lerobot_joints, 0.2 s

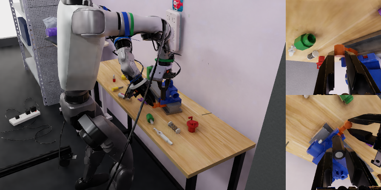R joints -90 -16 101 43 -75 -64 0, 287 -29 111, 1 -1 -100, -73 68 -1, 20. L joints -64 20 -110 11 89 3 -34, 244 -25 46, 45 -40 -80, 67 75 0, 17. Camera -87 -875 585, 28 83 -48, 95 -32 0
{"right_j1.pos": -90.4, "right_j2.pos": -15.7, "right_j3.pos": 101.3, "right_j4.pos": 43.1, "right_j5.pos": -75.2, "right_j6.pos": -63.7, "right_j7.pos": -0.1, "right_grip.pos": 25, "left_j1.pos": -63.8, "left_j2.pos": 20.3, "left_j3.pos": -109.9, "left_j4.pos": 10.7, "left_j5.pos": 88.9, "left_j6.pos": 2.7, "left_j7.pos": -33.8, "left_grip.pos": 21}

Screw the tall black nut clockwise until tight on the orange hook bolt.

{"right_j1.pos": -83.3, "right_j2.pos": -19.8, "right_j3.pos": 90.2, "right_j4.pos": 46.2, "right_j5.pos": -43.6, "right_j6.pos": -59.8, "right_j7.pos": 37.5, "right_grip.pos": 0, "left_j1.pos": -63.9, "left_j2.pos": 20.3, "left_j3.pos": -109.9, "left_j4.pos": 10.7, "left_j5.pos": 88.9, "left_j6.pos": 2.8, "left_j7.pos": -34.1, "left_grip.pos": 0}
